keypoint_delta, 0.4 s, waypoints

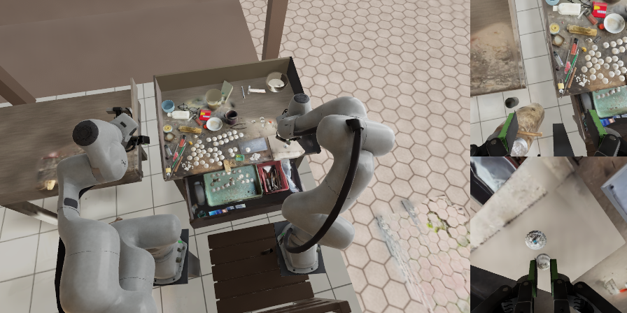R 286 1201 739, 0 100 -1, -86 0 51, 19. L -401 854 513, -3 89 46, 100 0 7, 88. Camera 1238, 0 88 47, 100 0 0

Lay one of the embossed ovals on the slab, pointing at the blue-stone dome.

R500502496486500509518500490
